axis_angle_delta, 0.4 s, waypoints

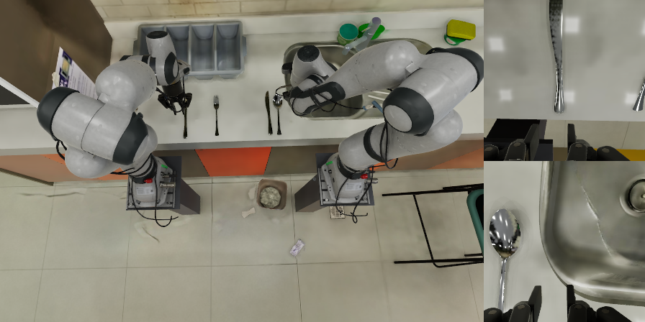R 288 -227 101, 3 -8 -100, 14 -99 8, 29. L 236 282 131, -33 -1 -94, 2 -100 0, 32. Camera -291 13 1241, 26 1 -96, -2 -100 -1

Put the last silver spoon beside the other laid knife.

right position: 9.2 -12.3 -0.5; rotation: 0.10 0.09 0.99 11.6; gripper: 2.9
left position: 0.0 0.0 0.0; rotation: -0.30 0.55 0.78 0.1; gripper: 3.2
